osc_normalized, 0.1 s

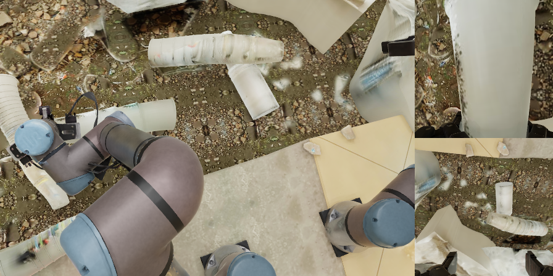R 376 -241 600, 47 2 -88, -3 100 0, 88. L 545 550 131, 34 2 -94, -92 20 -33, 72. Camera 157 393 1251, 20 -24 -95, -33 -93 16

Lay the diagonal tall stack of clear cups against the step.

[0.000, 0.000, 0.000, 0.000, 0.000, 0.000, -1.00, -0.122, -0.093, -0.040, -0.016, 0.122, 0.017, 0.27]
